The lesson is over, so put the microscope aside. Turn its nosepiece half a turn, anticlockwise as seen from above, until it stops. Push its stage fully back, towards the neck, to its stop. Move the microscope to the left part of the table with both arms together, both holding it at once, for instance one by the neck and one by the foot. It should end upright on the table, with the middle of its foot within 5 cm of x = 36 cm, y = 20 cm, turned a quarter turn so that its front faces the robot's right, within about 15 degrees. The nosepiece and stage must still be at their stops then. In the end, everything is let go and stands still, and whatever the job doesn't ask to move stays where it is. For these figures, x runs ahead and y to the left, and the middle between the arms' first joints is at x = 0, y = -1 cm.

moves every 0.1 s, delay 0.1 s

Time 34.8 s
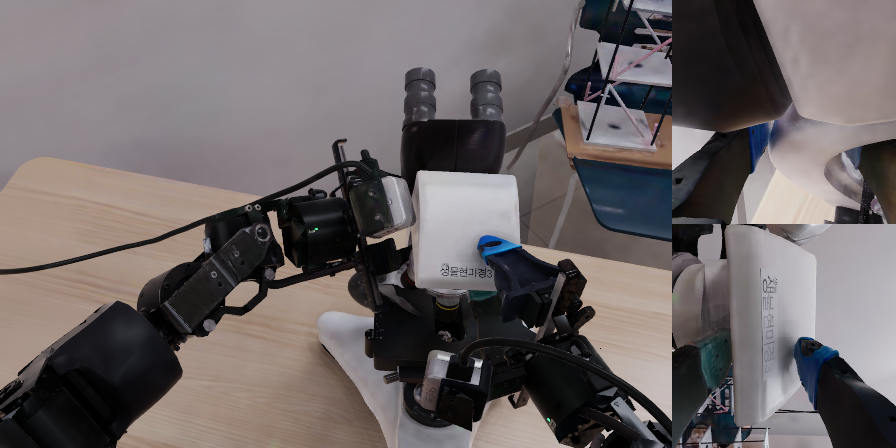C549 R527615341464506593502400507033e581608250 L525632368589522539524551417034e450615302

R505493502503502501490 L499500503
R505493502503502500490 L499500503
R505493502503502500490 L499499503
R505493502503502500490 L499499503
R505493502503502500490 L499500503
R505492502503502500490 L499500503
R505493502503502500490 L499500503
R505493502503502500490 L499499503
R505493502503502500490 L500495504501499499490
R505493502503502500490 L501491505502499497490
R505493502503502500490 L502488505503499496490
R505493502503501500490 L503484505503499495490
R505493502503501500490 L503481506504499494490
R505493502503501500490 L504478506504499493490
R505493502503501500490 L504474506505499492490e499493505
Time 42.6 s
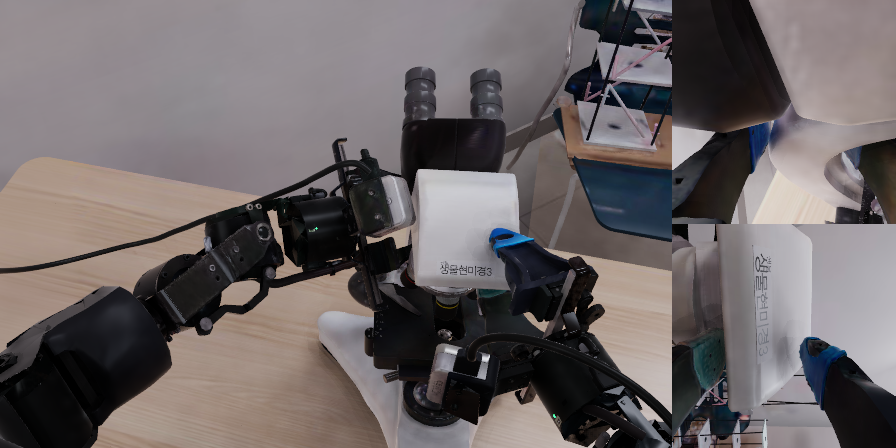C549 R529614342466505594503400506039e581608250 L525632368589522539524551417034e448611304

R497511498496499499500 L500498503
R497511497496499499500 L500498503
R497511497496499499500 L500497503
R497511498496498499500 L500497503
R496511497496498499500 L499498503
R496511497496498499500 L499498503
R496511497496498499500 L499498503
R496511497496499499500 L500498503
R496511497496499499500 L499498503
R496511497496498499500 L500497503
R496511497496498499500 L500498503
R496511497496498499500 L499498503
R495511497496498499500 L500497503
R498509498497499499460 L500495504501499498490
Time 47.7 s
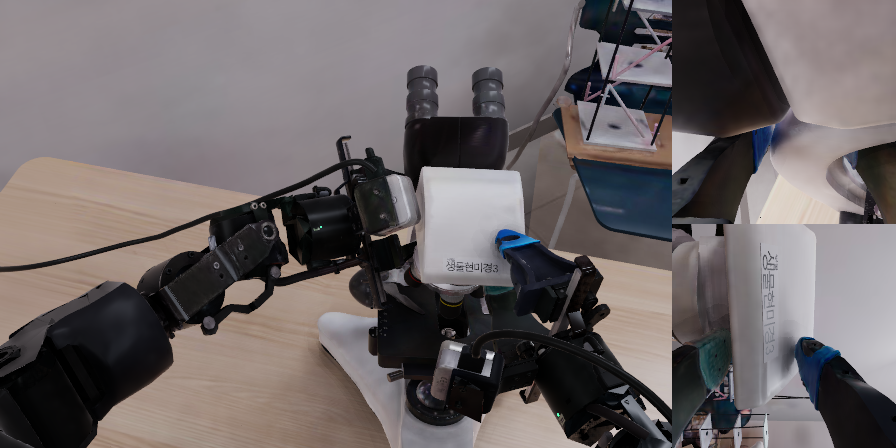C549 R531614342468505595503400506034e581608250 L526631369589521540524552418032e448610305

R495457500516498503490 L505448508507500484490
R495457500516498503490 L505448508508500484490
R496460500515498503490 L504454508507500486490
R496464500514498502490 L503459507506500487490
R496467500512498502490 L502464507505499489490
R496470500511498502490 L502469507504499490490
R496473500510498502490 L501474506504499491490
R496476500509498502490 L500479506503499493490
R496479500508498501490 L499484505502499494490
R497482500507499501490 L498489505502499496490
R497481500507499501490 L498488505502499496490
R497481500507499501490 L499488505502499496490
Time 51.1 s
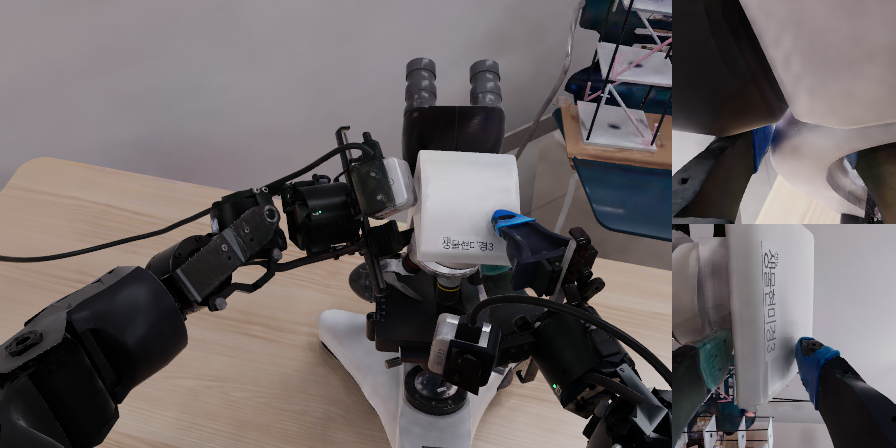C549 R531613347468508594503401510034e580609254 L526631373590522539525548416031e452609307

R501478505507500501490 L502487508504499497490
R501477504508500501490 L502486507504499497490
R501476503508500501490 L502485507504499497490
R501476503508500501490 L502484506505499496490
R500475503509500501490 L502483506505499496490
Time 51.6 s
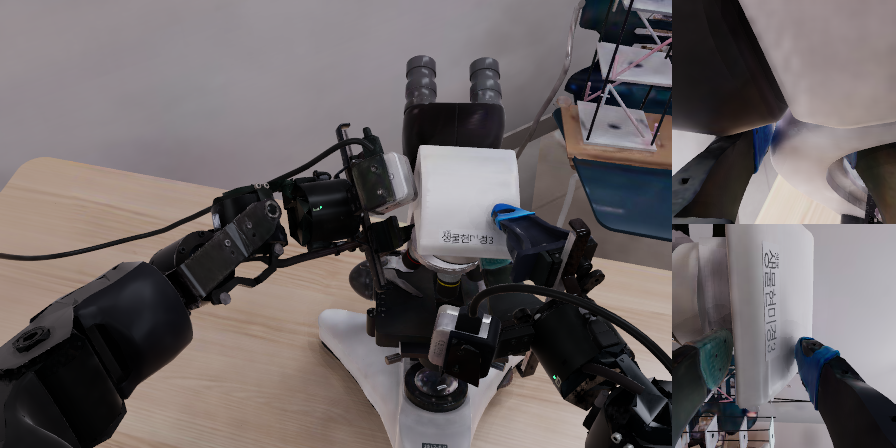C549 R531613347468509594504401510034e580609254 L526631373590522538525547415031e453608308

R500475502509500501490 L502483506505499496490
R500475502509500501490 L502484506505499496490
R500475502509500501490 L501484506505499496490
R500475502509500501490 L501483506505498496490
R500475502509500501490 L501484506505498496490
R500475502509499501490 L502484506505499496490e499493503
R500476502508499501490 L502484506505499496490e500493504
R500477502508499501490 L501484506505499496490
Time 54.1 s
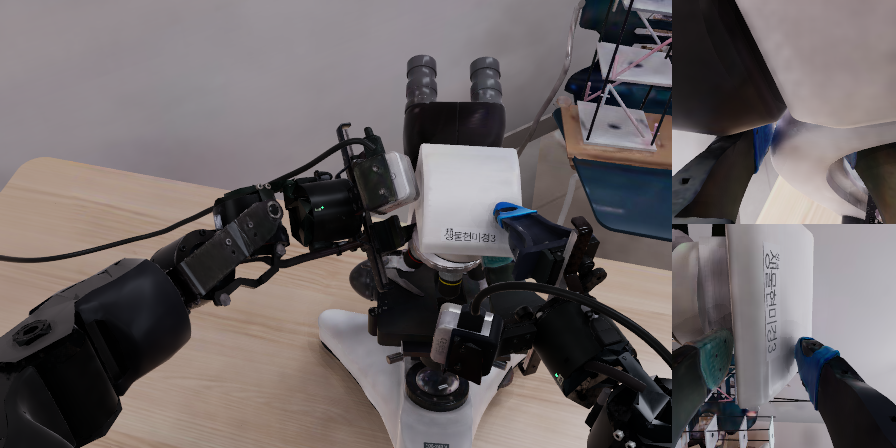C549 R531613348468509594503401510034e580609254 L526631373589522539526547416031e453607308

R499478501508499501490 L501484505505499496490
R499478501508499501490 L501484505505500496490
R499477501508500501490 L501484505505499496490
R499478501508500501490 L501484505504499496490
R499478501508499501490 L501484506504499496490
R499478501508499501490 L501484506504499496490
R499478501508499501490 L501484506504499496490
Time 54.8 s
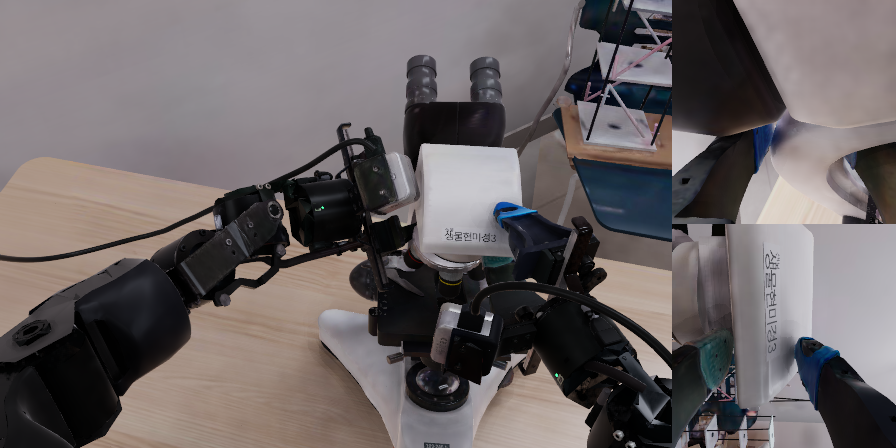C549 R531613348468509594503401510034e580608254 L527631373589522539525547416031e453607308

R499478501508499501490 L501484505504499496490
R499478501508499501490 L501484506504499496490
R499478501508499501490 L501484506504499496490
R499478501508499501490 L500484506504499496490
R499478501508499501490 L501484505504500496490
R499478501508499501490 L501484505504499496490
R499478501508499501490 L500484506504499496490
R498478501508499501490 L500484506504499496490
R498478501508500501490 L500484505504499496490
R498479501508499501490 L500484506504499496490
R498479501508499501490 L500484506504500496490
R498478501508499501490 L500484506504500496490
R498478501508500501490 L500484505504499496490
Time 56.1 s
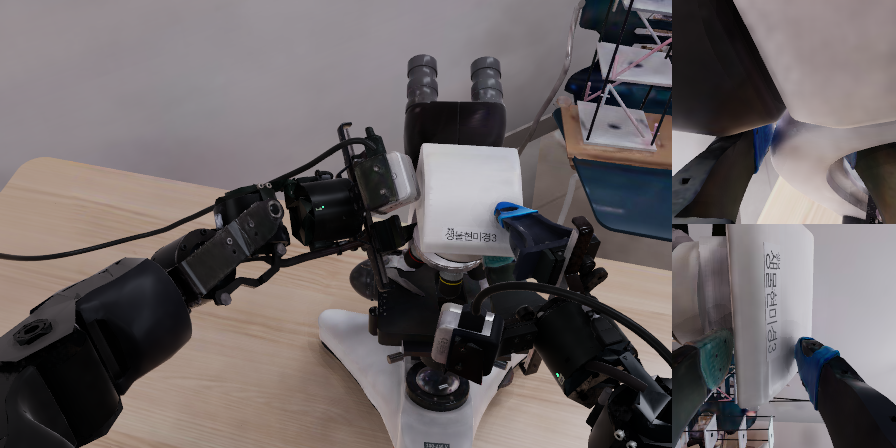C549 R531612348468509594503401510034e580608254 L527631373590522539525548416031e453607308

R500500500500500500490 L500500500500500500490
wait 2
L500498500
R500492501503500501490 L502491501501500497490
R499485501505500501490 L503485502502500495490
R499480502507500501490 L504479503503501493490
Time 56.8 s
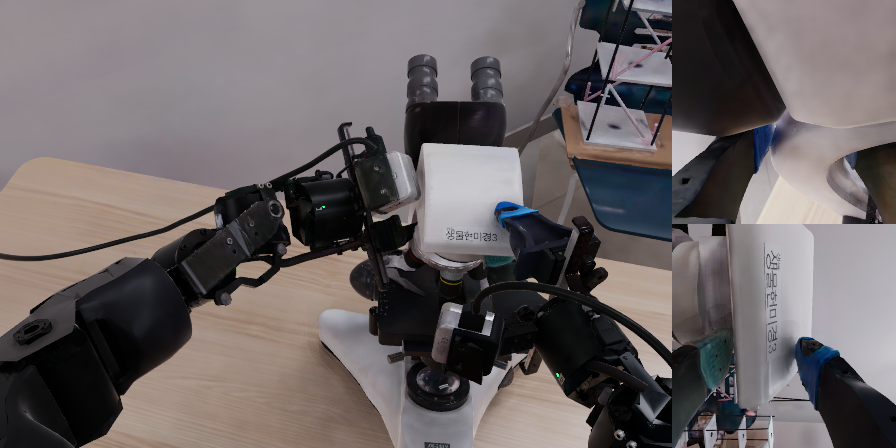C549 R531612348468509595503401510034e580608254 L527631374589522539525547416031e453607308

R499475502509500502490 L505473503504501492490
R499470502511499502490 L506467504505501490490
R498464502513499503490 L507461504506501488490
R498459502515499503490 L508455505507501486490
R498454501516499503490 L509448505507501485490
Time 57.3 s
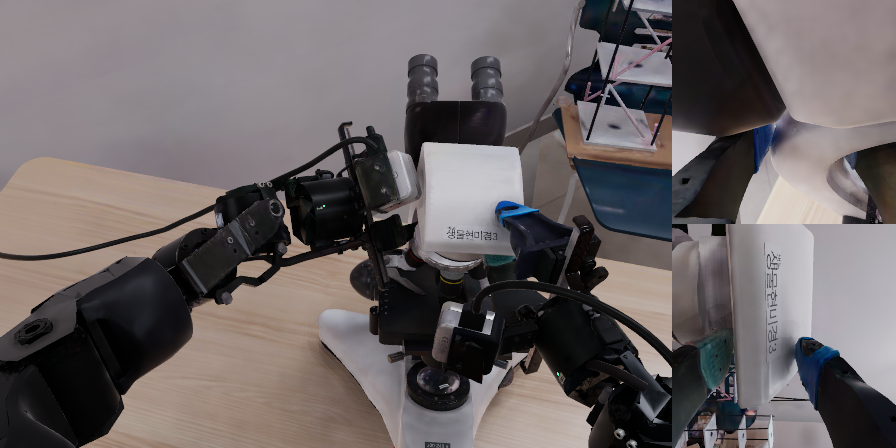C549 R531612348469509595503401510034e580608254 L527631374589522539525547416031e453607308

R499453501517499503490 L509447505508501484490
R498452501517499503490 L509446505508501483490
R497451501518499503490 L508445505508501483490
R497449501518499504490 L508444505508501482490
R497448501519499504490 L508442505508501482490
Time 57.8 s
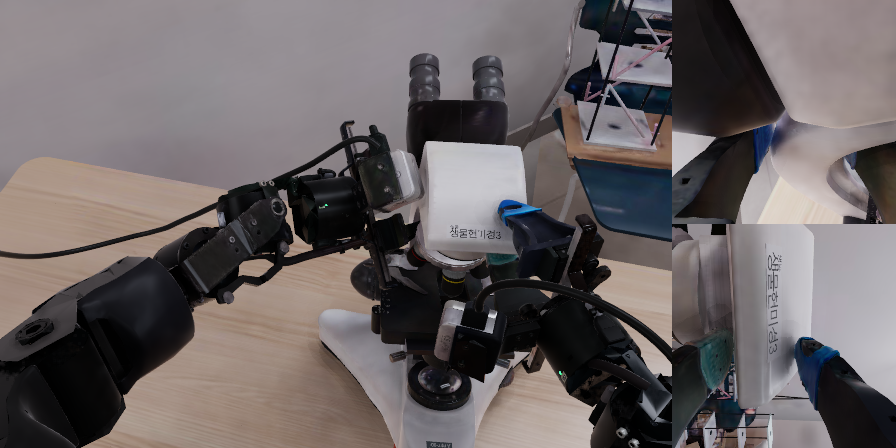C549 R532612348469509595503401510034e580608254 L527631374589523539525548416031e453607308

R496447500519499504490 L508440505508501481490
R496445500520498504490 L508440505509502481490
R496444500520498504490 L508438505509502480490
R494442501521498505490 L506437507509501480490
R493441502522497505490 L503435508509499480490
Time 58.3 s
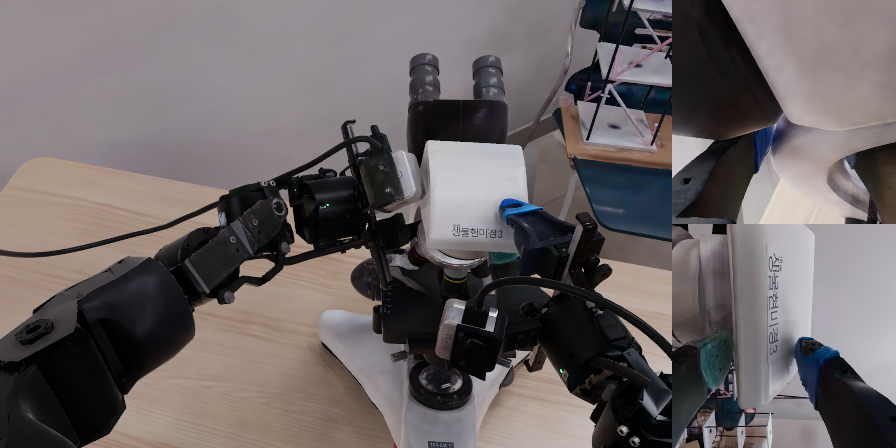C549 R532612348469510595502401511034e580608255 L527631374589522539525548416030e453607308

R488439506523495506490 L496433512509497479490
R484436509523493506490 L491431515510495479490
R476434515524490507490 L481430520511491479490
R472432516525488509490 L473427524513489480490
R500500500500500500490 L500500500500500500490
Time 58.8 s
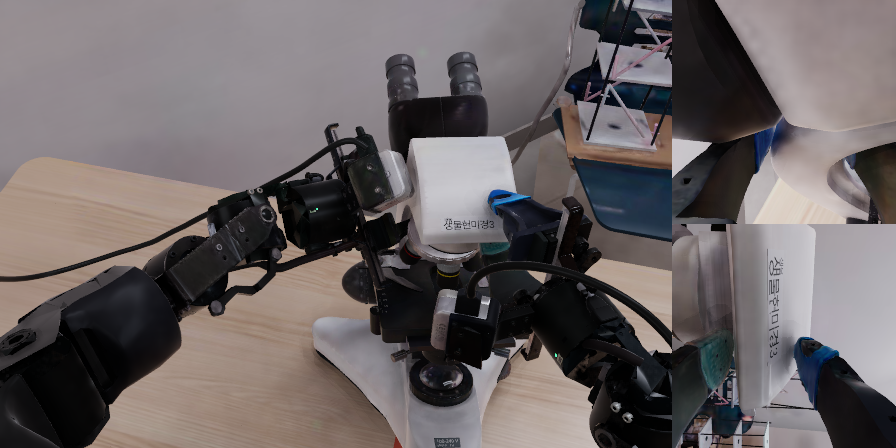C549 R530612352464510593498401511033e579609257 L523631376585522548535546418030e450608307

R500500500500500500490 L500500500500500500490
R500492500503499501468 L507494501
R501495500502500501469 L507495499
R498495499502499501469e501499499 L506495498
R498495499 L506495499
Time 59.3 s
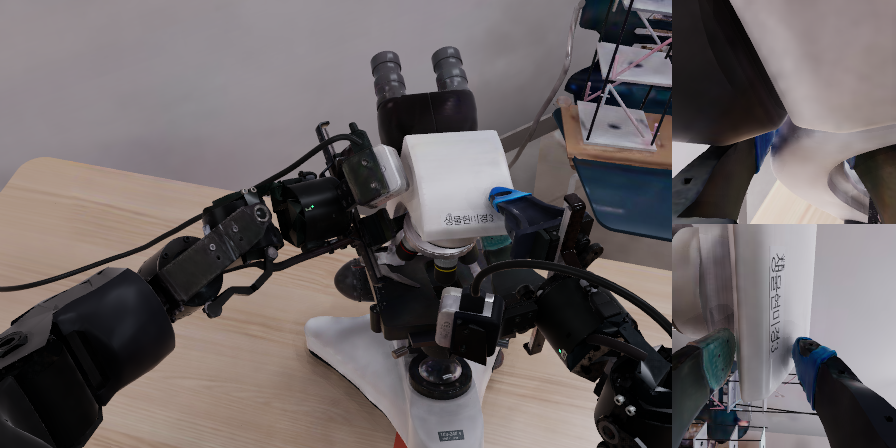C549 R531612352465511593498401511031e579609257 L522631376584522549535546419030e449608307

R498495499 L505495498
R498495499 L505495498
R497486500505499502490 L507486499502501495490
R497478501508499503490 L510476500504502492490
R496470501510499503490 L511468500505502490490
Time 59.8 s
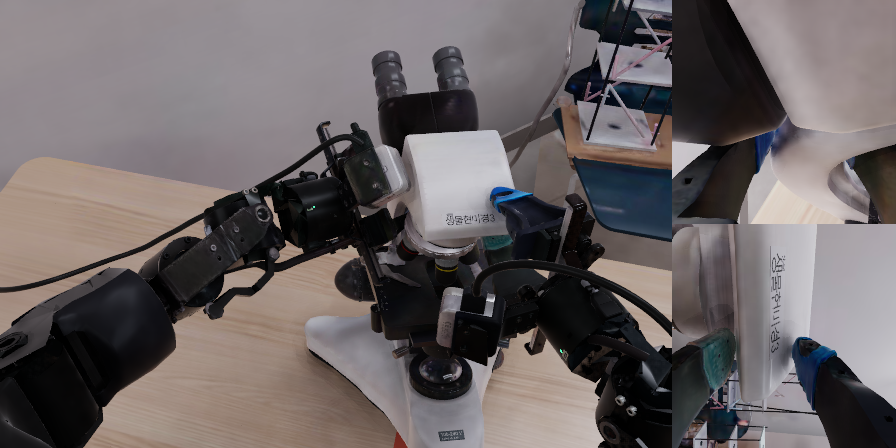C549 R531612352465511593498401511031e579609257 L522631377584522549535547419030e449608307

R496462501513498504490 L513459500506502487490
R496454501516498505490 L514450500508503484490
R495446501518498505490 L516442500509503482490
R495445500519498505490 L515440500509504481490
R495443500520498506490 L515438500510504481490
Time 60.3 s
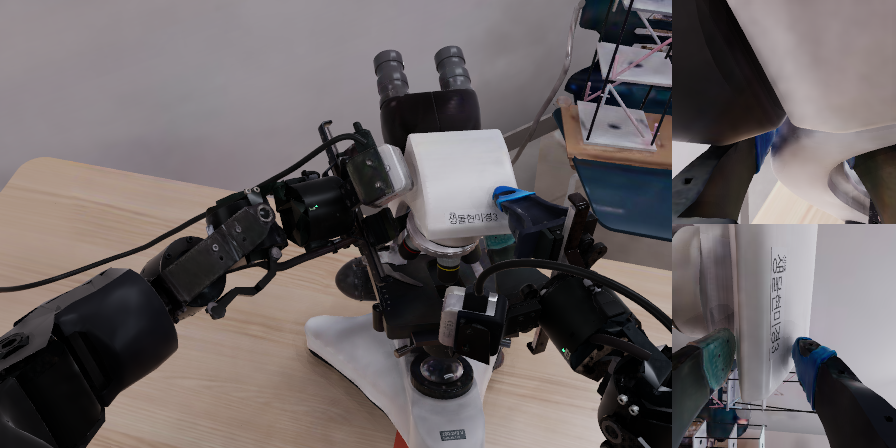C549 R532612352465511593498401511031e579609257 L523631377584522550536547419030e449609307

R494441500521497506490 L514436500510504480490
R492438499522497506490 L513434499510504479490
R491436499523496507490 L511432499511503479490
R489434499524496507490 L509429499511502478490
R487433498524495508490 L507429499512502479490
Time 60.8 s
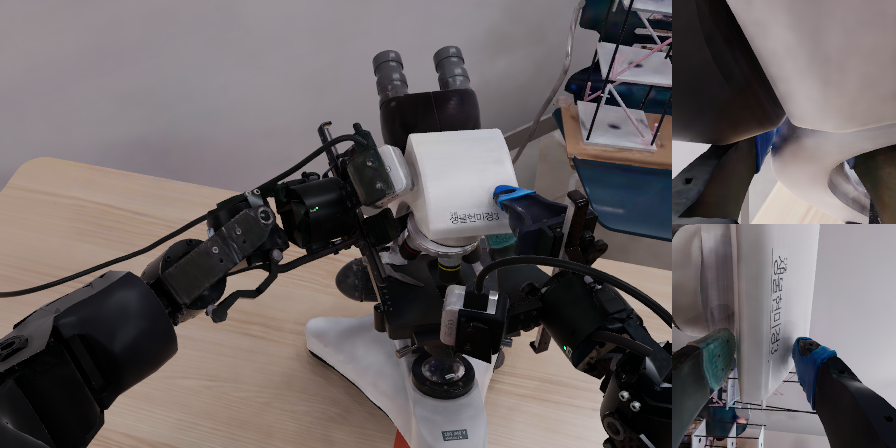C549 R532612352465512593496401512031e579608257 L522631376583522552538546420030e449609306

R485433498524494509490 L504429499512501480490
R483433498525493510490 L502429499512501480490
R481433498525492510490 L502429499513502481490
R479433498525491511490 L500429500514502481490
R478433499525491511490 L499429500514502481490
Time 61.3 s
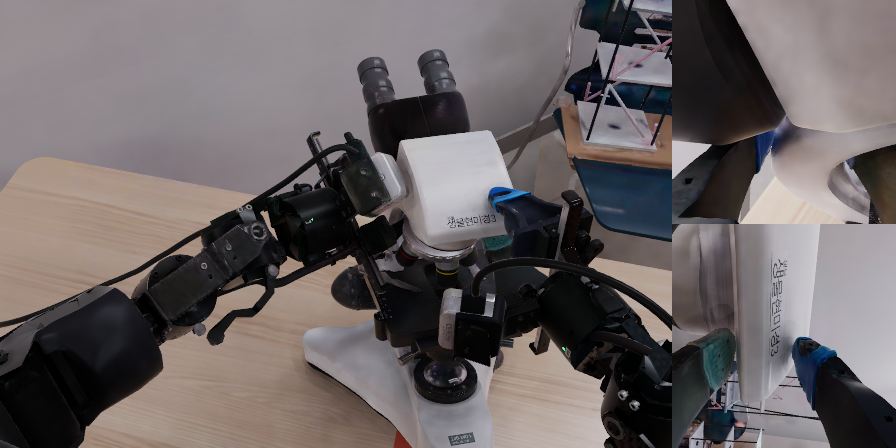C549 R530612351463513592494401512031e579608258 L520631375580521556543546422029e445611304

R478433499525491511490 L498429501514502482490
R477433500525490511490 L497430501514501482490
R476432500525490511490 L496430502514501482490
R475433500525489511490 L496430502515501482490
R478433499526491512490 L497430502515501483490
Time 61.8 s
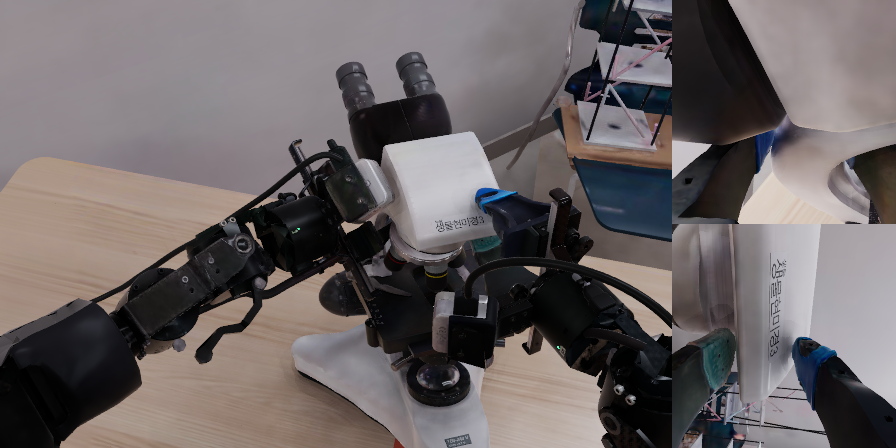C549 R527612351457515589492401513031e579608258 L515631374577521561548545425030e441612302

R481433498526492514490 L499431501515501484490
R481432498526492514490 L499431501515501483490
R479433498526492514490 L498431501516501484490
R478432499526491515490 L497432502516501484490
R477432499526491515490 L497432503516501484490
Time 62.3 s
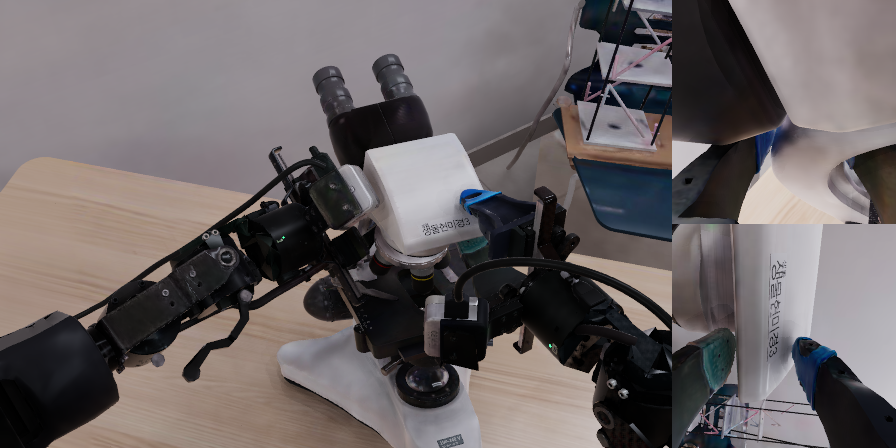C549 R524612350454516587491401513031e578609259 L511631373573521565551545427030e437612300

R477432500526491515490 L496432503516501484490
R476432500526490515490 L494432504517500485490
R474432501526489515490 L493433505517500485490
R473432501526489515490 L493433505517499485490e493498497
R472432502526488515490 L492433506517499486490e493498497
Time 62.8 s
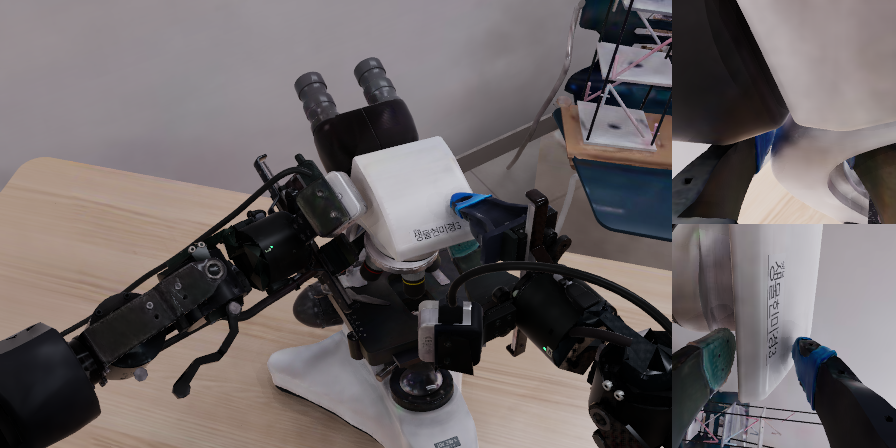C549 R522612349452516586491401513031e578609260 L508631371571520568555545429030e434612297

R471432502526488515490 L490434507517498486490
R469433502526487515490 L489435508518498487490
R473434500525490516490 L491436506518499488490
R476437496524491516490 L495439503518501489490
R478437497524492517490 L497440503517500488490
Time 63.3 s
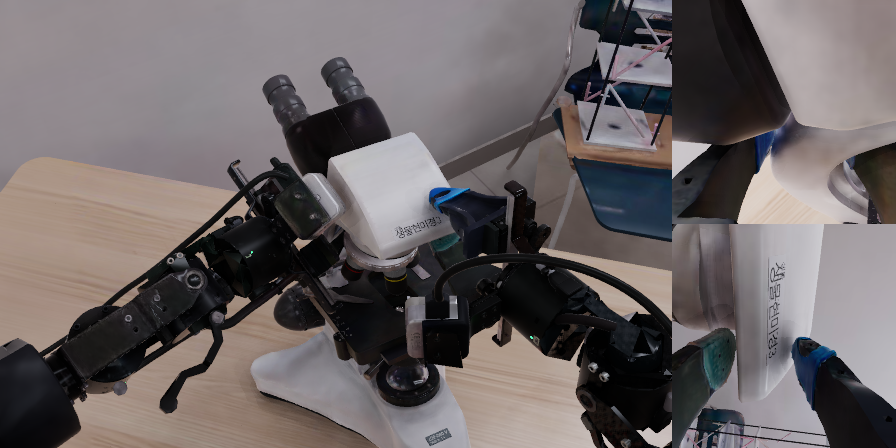C549 R518612351446516583490401512031e576609263 L502631371565520573560545434030e431613294

R478438497523492517490 L497442503517500489490
R478440497522492516490 L497444503516501490490
R480442497521493517490 L498446503516502490490
R481444496521493516490e494504506 L500448503516503491490
R484451496518494515490 L501455503514503492490
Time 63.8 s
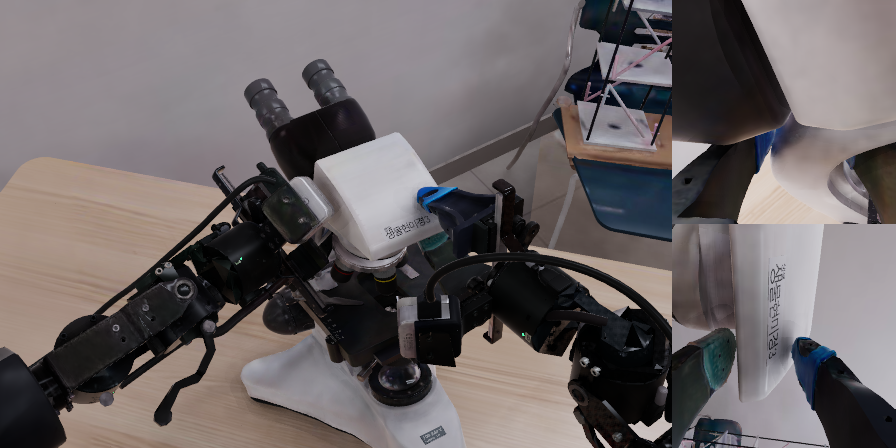C549 R516612351443515581489401511031e576609264 L499631371562520576563545436030e429613293

R485458496515495515490 L501463503512503494490
R485465496513495514490 L500470502510503496490
R486473497510496512490 L498477502508502497490
R486480496507496510490 L497483501506502498490
R487487496503496508490 L496490500504502500490
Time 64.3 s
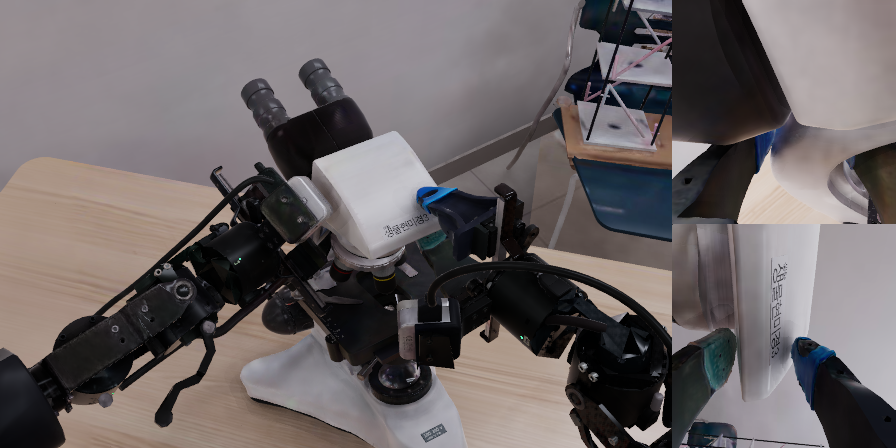C549 R516612351443511581492401508030e575610263 L498631371562520576563545437030e429613293

R487486496503496507490 L496490500505502500490
R487486496503496507490 L496489500505502500490
R486486496503496507490 L496489500505502500490
R487486496503496507490 L496489501505502500490
R486486496503496507490 L496489501505502500490
R486486496503496507490 L496489500505502500490
R486486496503496507490 L496489501505502500490
R487486496502496507490 L496489501504502500490
R486486496502496507490 L496489501505502500490
R486486496503496507490 L496489501505502500490
R486485496503496507490 L496489501505502500490
R486486496502496507490 L496489501504502500490
R486486496502496507490 L496489501505502500490
R492479498506497506490 L503482501506502496490
R496472499509498504490 L511474502508501493490
R495465499511498506490 L511467502510501491490
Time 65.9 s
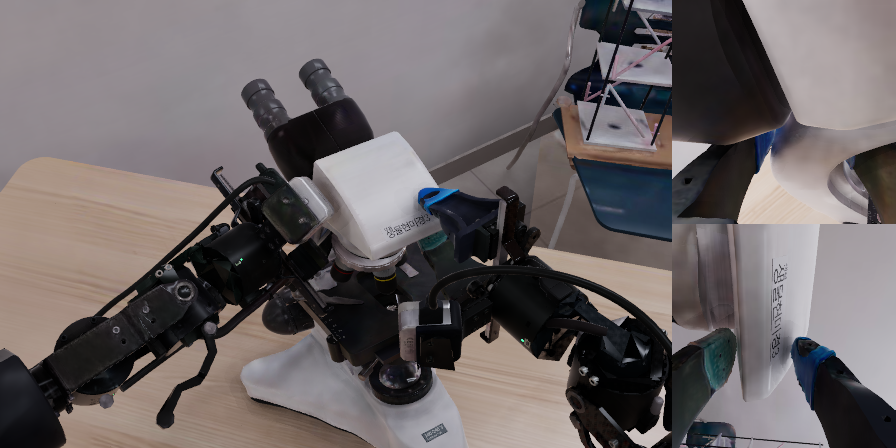C549 R516612351443511582491401507030e575610263 L499631371561520577564545437030e429613293

R493458499513497507490 L509459503512502490490
R491451498515497509490 L510453503513503490490
R491444498517497510490 L510445504515503488490
R491442498517497511490 L510443504516504488490
R490440497518496511490 L511441504517504487490
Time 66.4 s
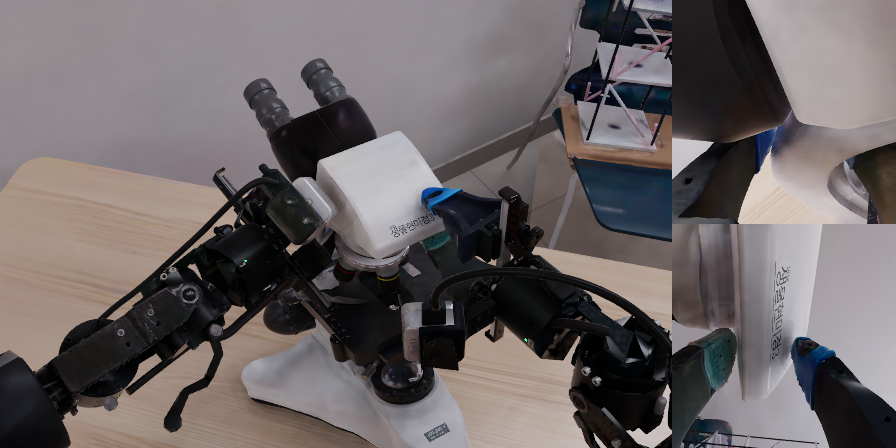C549 R517612351444512582490401507030e576610263 L499631371560519577565545438030e430614293

R489437497519496512490 L509439504517504487490
R487435497520495513490 L508436503518503486490
R485432496521494513490 L505434503519502486490
R482430496522493514490 L503432503520502486490
R480429497522492515490 L500432503520501487490
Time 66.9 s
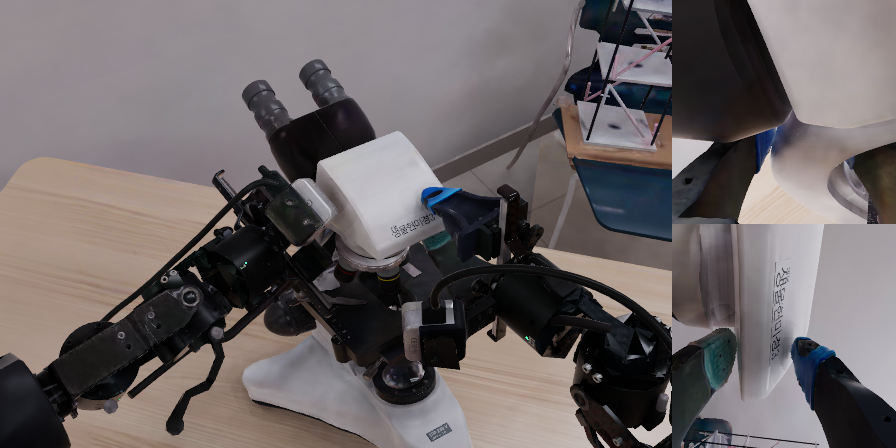C549 R517612351443513581488401507030e576610263 L499631371559519578566544439030e429614292

R477429497522491515490 L498432503520501487490
R475429497522491515490 L495432503520500487490
R473429498522490515490 L493433504520499487490
R471429499522489516490 L492433505521499488490
R500500500500500500490 L500500500500500500490
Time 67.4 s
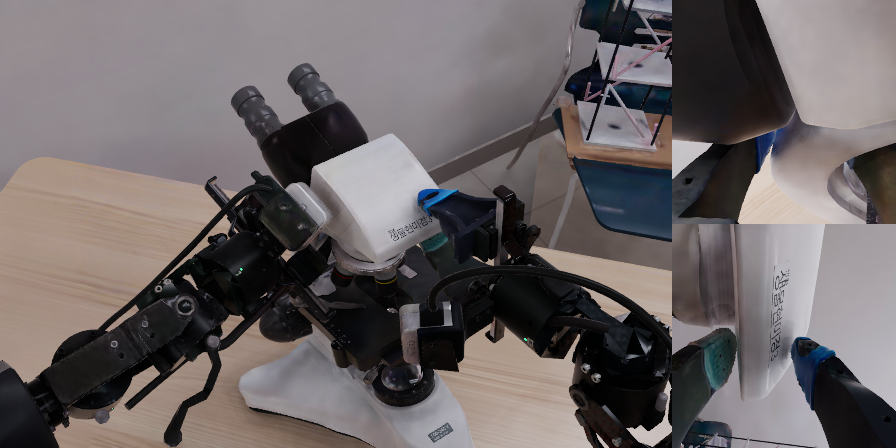C549 R516612351442513581488401507030e576609263 L497630369557519580568543441030e428614291

R500500500 L500500500500500500490
R504496500 L505494502
R507495500 L503495502
R511495500 L503495502
R513495501 L501495502
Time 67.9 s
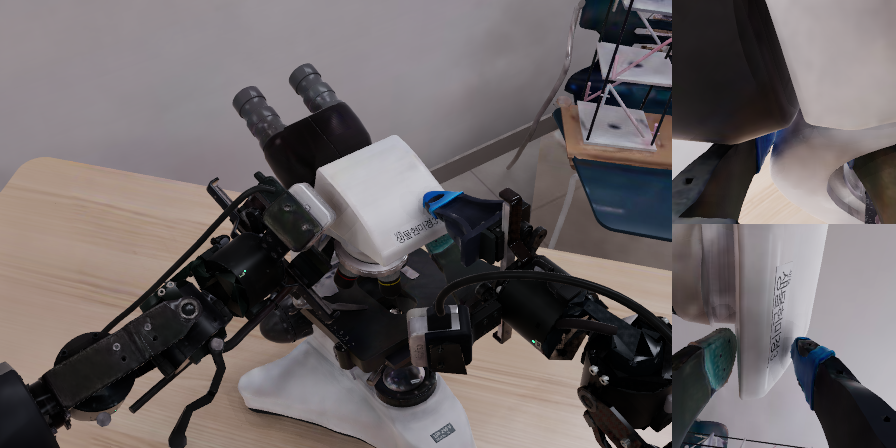C549 R517613350441513580486401506030e577608262 L498630369557519580568544441029e428614291

R516495502500501503490 L500495503
R519494503500502503490 L498495504
R522494504500504503490 L497496504
R524493505501505503490 L496496505
R526493507501506503490 L495496506
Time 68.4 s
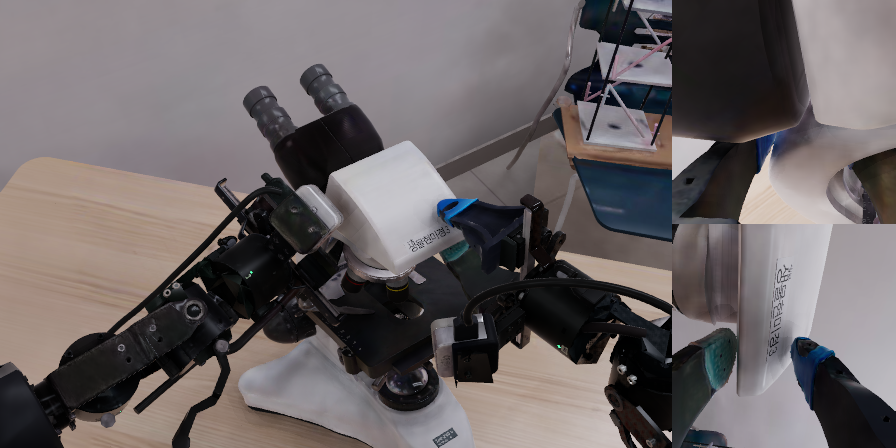C549 R520613348437514577486401506030e579607260 L501630368559518579567543439029e429614292

R529492508501507503490 L493496507502498500490
R531491508501507503490 L492497507502497500490
R534491509501508503490 L490497508502497499490
R531491510501509503490 L489496510503496499490
R527490511501510504490 L486497511503495500490
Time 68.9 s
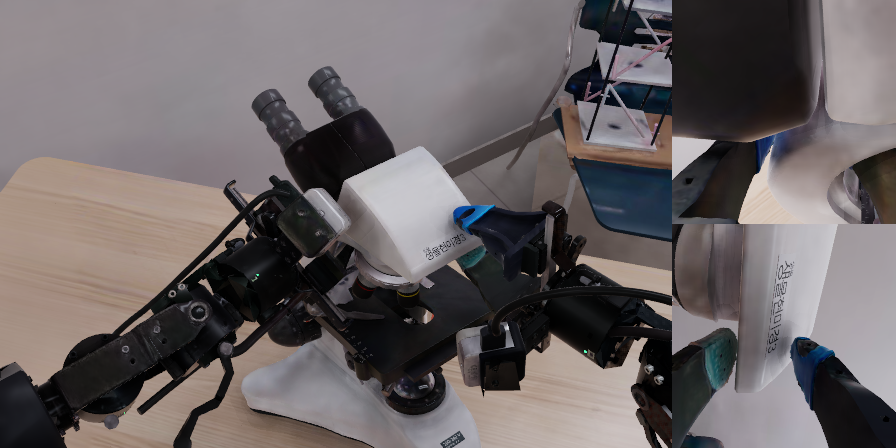C549 R523614347435514574484401505030e580606259 L503629366562518577566542437029e429615292

R525490512501510504490 L485497512503495500490
R525490512501510504490 L485497512503495500490
R524483513504510505490 L487487514506495498490
R524475514507510507490 L488478515510495496490
R523468514509509507490 L489469516512496494490
R522461514511509508490 L490461517514496493490
R521455514513508509490 L490452517516496492490
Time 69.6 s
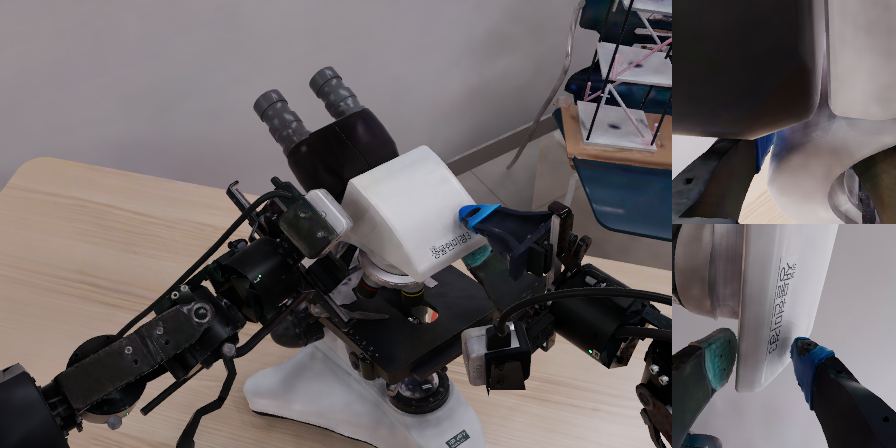C549 R524613347435514575484401504030e580606259 L503629366562517577566542437029e430615292

R521448514515509510490 L491443517518496490490
R520447513515509511490 L490443517519496490490
R520445513515508511490 L490441517519496490490
R519443513516508511490 L489439517520496490490
R517441513517508512490 L487437517521495489490
R515439513517507512490 L485434517521495489490
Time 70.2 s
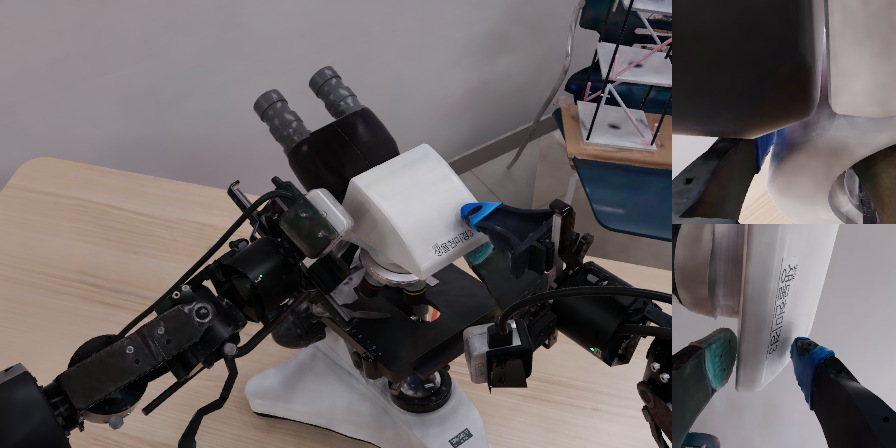C549 R524613348436514575483401504030e580606259 L503629367562517577566541438029e430615292

R513436513518506513490 L484432517522495489490
R512435513519505513490 L481431516523494489490
R511434513519505513490 L480429516523494489490
R500500500500500500490 L500500500500500500490
R500500500 L500500500500500500490
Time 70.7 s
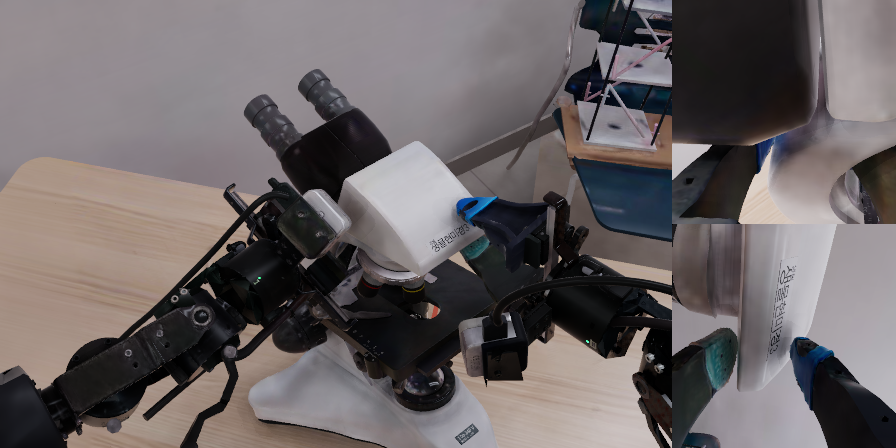C549 R523613348434515574480402502029e579606260 L502630366560518578568540439029e430615291

R509497501499503504490 L500492502503500499490
R508497501499502504490 L500492501503500498490
R512499501499502504490 L499493503503500498490
R515501502499503504490 L498493504502500498490
R519503502498504504490 L499492504502500498490
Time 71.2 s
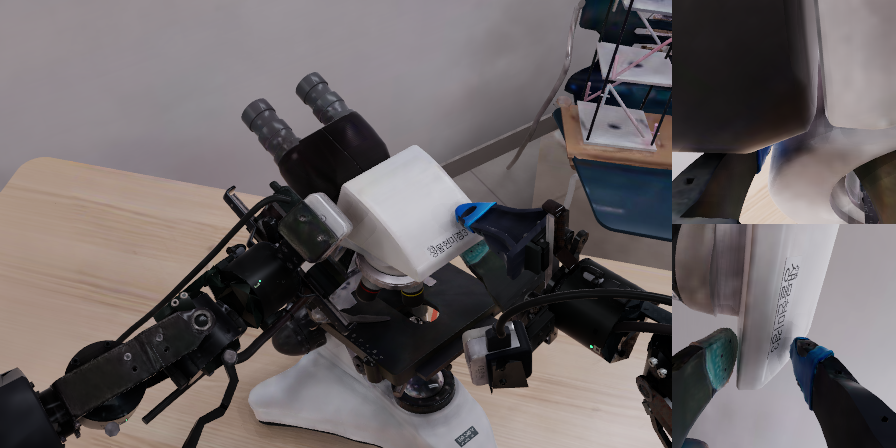C549 R524613347433514573480402500029e580606259 L503630365560518578567542439029e429615291

R522504503498505504490 L498492504502500497490
R525505503497506504490 L497492505502499497490
R527507503496506504490 L496492506501498497490
R529508504496507504490 L495492507501498497490
R531509505496508503490 L494492508501498496490
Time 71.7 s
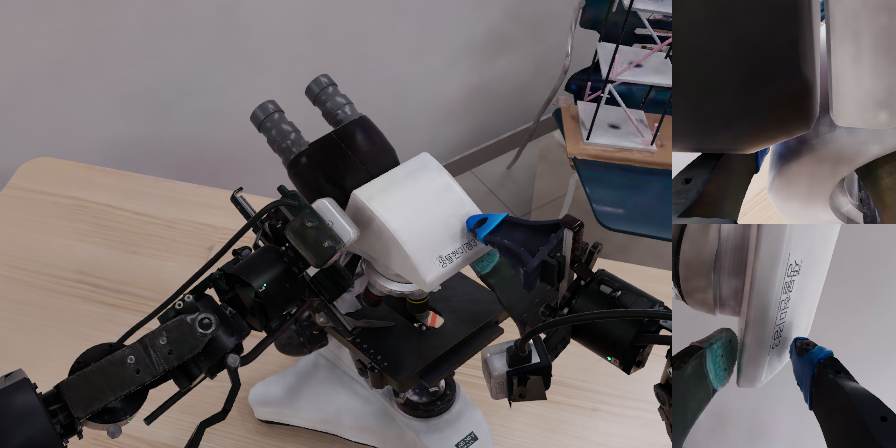C549 R526614345430511570482402497029e580606257 L505630364562518576565543437031e430615291

R533511506495509503490 L492492509502497496490
R536512506494510503490 L491491510502496497490
R533511508494511503490 L489491511502496497490
R531510509493512503490 L488491512502495497490
R530510510493512503490 L487491513502495497490
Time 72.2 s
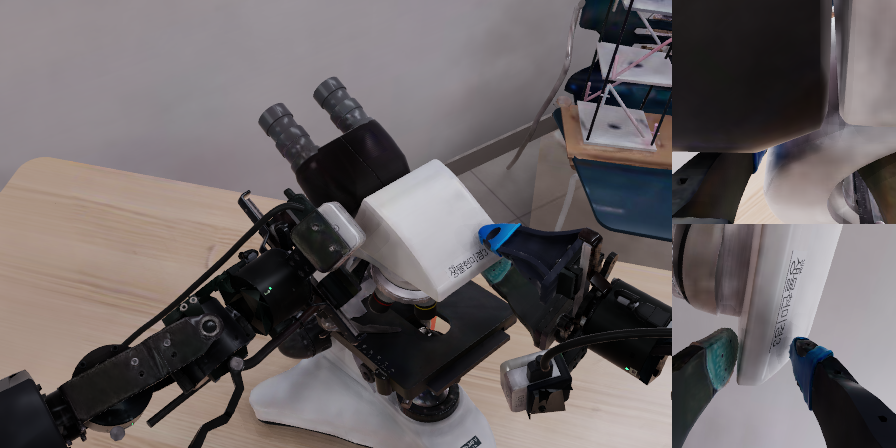C549 R528615344428510568482402495028e581606256 L506630363563518575564542436032e430616291

R530510510493512503490 L487491513502495497490
R530510509493512503490 L487491512502495497490
R530510509493512504490 L487491512503495497490
R530511507493512504490 L488492510503494498490
R531512505494512505490 L488492509504493499490
R531513502494512506490 L489493507505493499490
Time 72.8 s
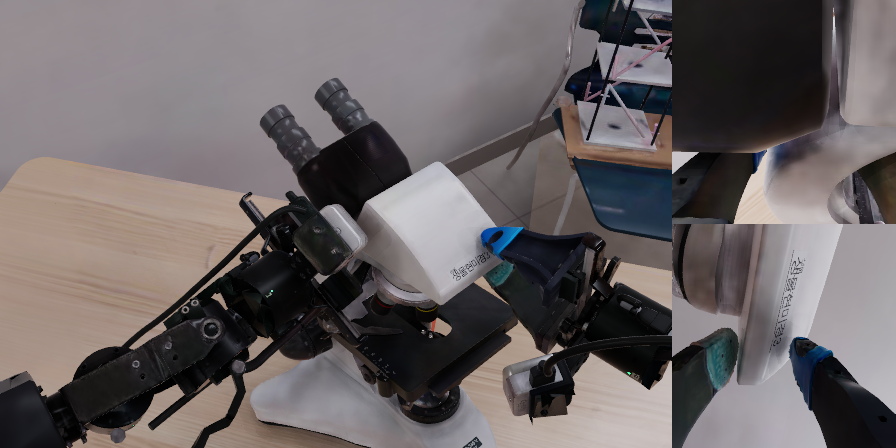C549 R529616343428508568483402493028e581606255 L507630362563518576564543437032e430616291

R530514500494512507490 L489493506506493500490
R529515498495512508490 L489494505506492501490
R529516497495511509490 L489494504507491501490
R527517495495511510490 L489495503508490502490
R526518493494510511490 L489495503508490502490
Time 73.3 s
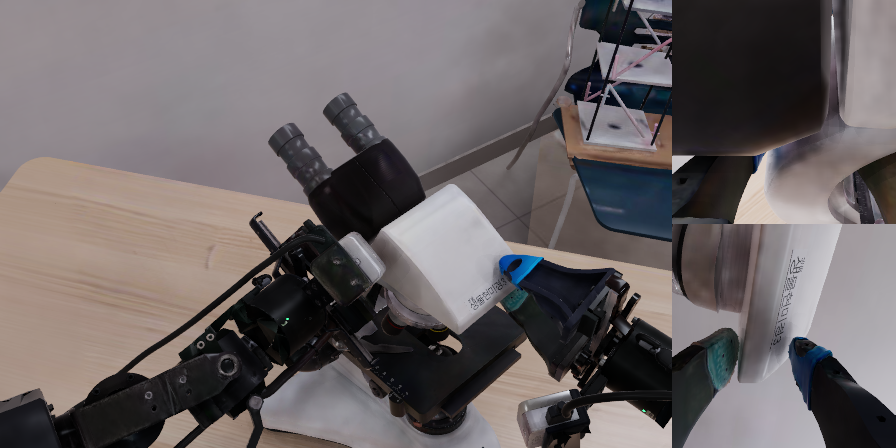C549 R532618338428501570486402487028e582606250 L509631357560516579564550442032e431617290

R524518493494509512490 L490496504508490502490
R521519492494508512490 L488497504508489503490
R520519492494507512490 L488498504507490504490
R519519493493507513490 L489499505506490504490
R517518495492506513490 L488498506506490503490e505510492
